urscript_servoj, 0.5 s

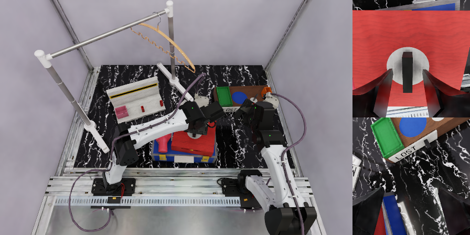R joints 1 48 45 -31 10 27, 275 -308 196, 81 -16 -56, -36 -89 -27, 86. L joints -66 117 116 -71 -23 -52, 218 -74 171, 48 -9 -87, -18 -98 0, 45. Camera -171 12 947, 50 0 -86, 0 -100 0
servoj([0.0252, 0.8384, 0.7806, -0.5435, 0.1673, 0.4667]) # right
rq_move(0) # right
servoj([-1.1558, 2.0438, 2.0172, -1.2459, -0.4065, -0.9082]) # left
rq_move(120) # left

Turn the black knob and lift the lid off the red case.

servoj([-1.1552, 2.0247, 1.9564, -1.1959, -0.4131, -0.9152]) # left
rq_move(123) # left
